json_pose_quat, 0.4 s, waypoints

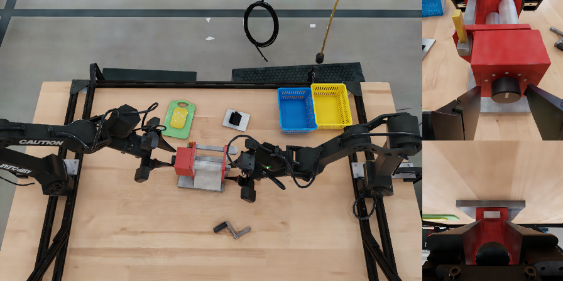R 39 -42 42, 9 81 -58, -99 11 0, 32. L 57 126 115, -9 -82 -57, -99 11 0, 40. Camera -297 2 1028, 41 1 -91, 1 -100 -1
{"right": {"position": [0.039, -0.042, 0.042], "rotation": [0.341, -0.594, 0.662, 0.305], "gripper": 0.032}, "left": {"position": [0.057, 0.126, 0.115], "rotation": [0.345, 0.592, -0.660, 0.308], "gripper": 0.040}}

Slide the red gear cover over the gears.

{"left": {"position": [0.083, 0.129, 0.186], "rotation": [0.343, 0.592, -0.662, 0.306], "gripper": 0.041}}
